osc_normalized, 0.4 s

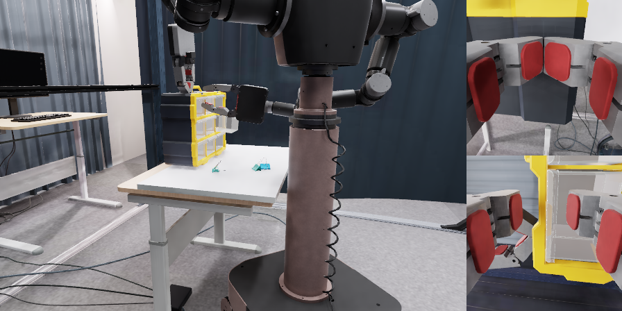R 463 204 296, 66 74 13, 8 11 -99, 54. L 462 285 311, 11 -9 -99, -70 70 -14, 4. Camera -808 679 355, 88 -42 -23, -43 -90 0

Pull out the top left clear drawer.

[0.010, 0.009, 0.006, 0.000, 0.000, 0.000, -0.01, 0.000, 0.000, 0.000, 0.000, 0.000, 0.000, 0.93]
